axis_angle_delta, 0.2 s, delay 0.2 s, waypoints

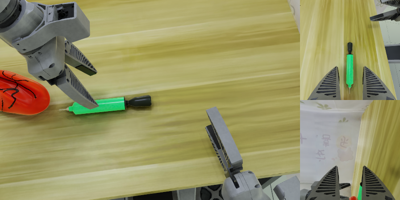R 265 -125 116, 96 25 -9, -6 -11 -99, 73. L 369 111 100, -14 -40 -91, -99 -3 16, 74. Camera 34 15 803, 39 -3 -92, -8 -100 0

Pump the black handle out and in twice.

right position: 0.0 0.0 0.0; rotation: -0.85 -0.02 0.52 0.2; gripper: 7.5
left position: 0.1 0.2 0.9; rotation: -0.97 -0.23 0.01 0.5; gripper: 7.5
